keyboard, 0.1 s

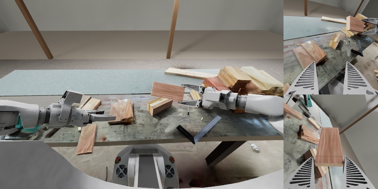R 222 423 476, -70 37 61, 18 -73 65, 89. L -173 456 357, 61 62 49, 77 -29 -57, 90. Base. Camera 668, 0 67 75, 100 0 0

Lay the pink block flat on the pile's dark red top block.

R> d13 r1 w1 k2 e4 j2 x41 L> a12 f10 s11 q5 j2 z11
